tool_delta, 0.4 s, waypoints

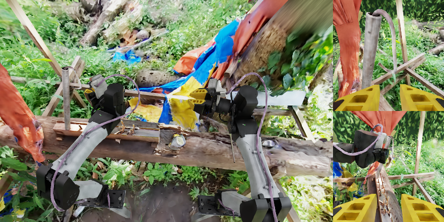R 105 533 418, -96 -1 30, 30 -1 96, 26. L -304 603 509, -76 9 64, 65 12 75, 21. Camera 971, 2 83 56, 100 -2 0

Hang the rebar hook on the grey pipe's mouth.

R500500500500500500501 L495501499499498503501
